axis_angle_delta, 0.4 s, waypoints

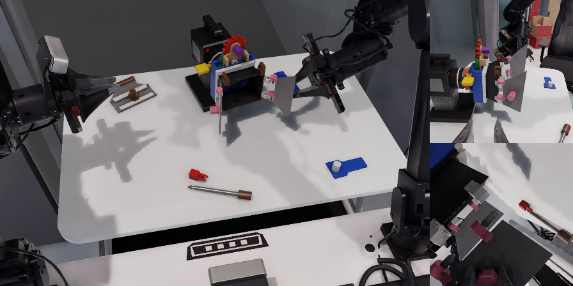R 319 -189 126, -9 93 -37, -62 -34 -71, 15. L 297 153 218, 28 -96 -6, -96 -28 1, 19. Camera -271 78 698, 64 -12 -76, -19 -98 0

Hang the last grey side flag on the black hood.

right position: 0.3 0.3 0.8; rotation: 0.89 -0.13 -0.43 2.2; gripper: 0.0
left position: 0.0 0.0 0.0; rotation: 0.08 0.76 0.64 0.1
